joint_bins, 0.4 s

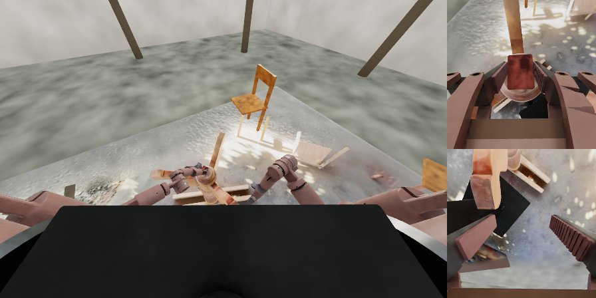R joints -89 99 69 -107 0 106 -4, 258 -191 911, 0 0 -100, 63 -78 0, 81. L joints -90 -114 116 -63 31 35 -27, 489 141 815, 50 -28 -82, -49 -87 0, 43. Torso joints 325. Base. Camera 61 -1 1657, 59 -1 -81, 0 -100 0

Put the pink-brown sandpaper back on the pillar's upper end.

127 124 131 124 131 130 126 255 110 120 112 183 161 95 99 116 128 128 128 128
